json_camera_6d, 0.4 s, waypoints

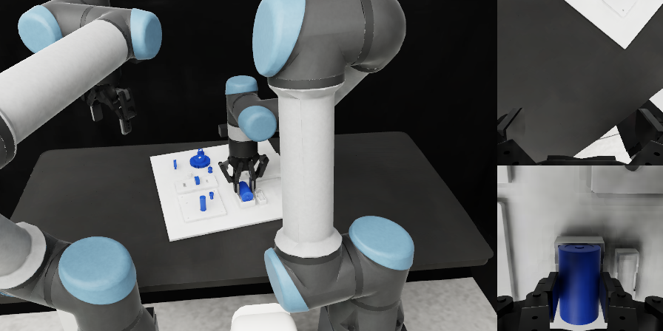R -11 56 1261, 2 86 51, 96 -17 24, 30. L -295 -90 1006, 0 82 58, 81 34 -48, 85. Camera 824, 0 -82 -58
{"right": {"position": [-0.011, 0.056, 1.261], "rotation": [-0.294, -0.485, 0.824, 0.956, -0.167, 0.242], "gripper": 0.030}, "left": {"position": [-0.295, -0.090, 1.006], "rotation": [0.591, -0.465, 0.659, 0.807, 0.344, -0.480], "gripper": 0.085}}

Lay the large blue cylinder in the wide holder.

{"right": {"position": [-0.011, 0.063, 1.265], "rotation": [-0.296, -0.487, 0.822, 0.955, -0.169, 0.244], "gripper": 0.000}, "left": {"position": [-0.295, -0.090, 1.006], "rotation": [0.591, -0.466, 0.659, 0.807, 0.344, -0.480], "gripper": 0.085}}
